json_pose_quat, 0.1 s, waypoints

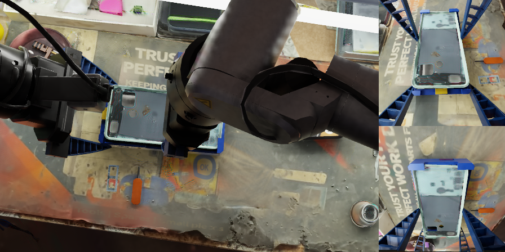R 362 40 44, -2 26 -97, -100 -5 1, 76. L 356 133 18, 3 -67 -74, -100 -4 0, 88. Camera 206 -12 789, 19 3 -98, 14 -99 0
{"right": {"position": [0.362, 0.040, 0.044], "rotation": [0.086, -0.717, 0.685, 0.098], "gripper": 0.076}, "left": {"position": [0.356, 0.133, 0.018], "rotation": [0.251, 0.673, -0.644, 0.261], "gripper": 0.088}}

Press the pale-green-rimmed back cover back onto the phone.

{"right": {"position": [0.362, 0.039, 0.041], "rotation": [0.082, -0.718, 0.686, 0.083], "gripper": 0.066}, "left": {"position": [0.356, 0.134, 0.016], "rotation": [0.251, 0.675, -0.644, 0.260], "gripper": 0.075}}
